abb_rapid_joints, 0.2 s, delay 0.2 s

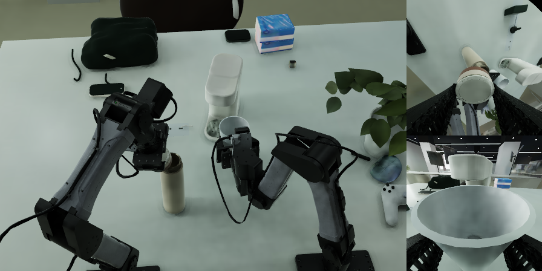R joints 46 113 34 73 41 4, 378 -54 105, 99 7 -8, 7 -100 2, 79. L joints -33 70 91 -91 0 -114, 185 161 276, 29 -19 -94, 94 -14 32, 64. Camera -509 113 1123, 66 -6 -75, -8 -100 0
T_ROB_R: MoveAbsJ [46.1,113.1,33.6,73.2,41.2,3.8], vmax, fine, tool0;
T_ROB_R: g_MoveTo 78.7;
T_ROB_L: MoveAbsJ [-33.3,69.7,90.8,-90.7,0.0,-113.7], vmax, fine, tool0;
T_ROB_L: g_MoveTo 64.3;

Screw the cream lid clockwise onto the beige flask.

T_ROB_R: MoveAbsJ [46.7,122.1,41.7,71.2,41.1,4.0], vmax, fine, tool0;
T_ROB_R: g_MoveTo 72.1;
T_ROB_L: MoveAbsJ [-33.0,63.0,85.7,-96.1,2.5,-111.1], vmax, fine, tool0;
T_ROB_L: g_MoveTo 57.1;
